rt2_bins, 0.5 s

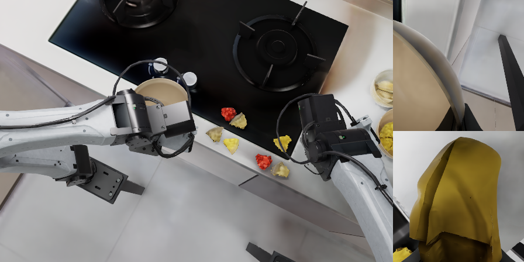R 290 -206 102, 32 -32 -89, -62 -78 6, 36. L 162 184 86, 21 11 -97, -94 -25 -23, 5. Camera 44 10 813, 22 11 -97, 44 -90 0

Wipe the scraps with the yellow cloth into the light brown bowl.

0 132 135 129 129 129 176 175 102 86 123 128 128 108 252
